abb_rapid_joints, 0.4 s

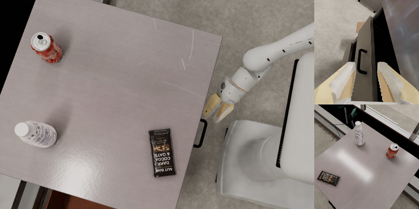R joints -74 48 70 123 37 28 -156, 257 -84 -287, 34 82 -47, 83 -3 56, 37. Camera 410 144 1067, 4 -17 -99, -97 -23 0
MoveAbsJ [-74.0,48.5,69.6,122.9,37.4,28.4,-155.7], vmax, fine, tool0;
g_MoveTo 37.1;

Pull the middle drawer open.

MoveAbsJ [-76.4,64.9,69.9,121.0,28.6,21.5,-167.2], vmax, fine, tool0;
g_MoveTo 31.6;
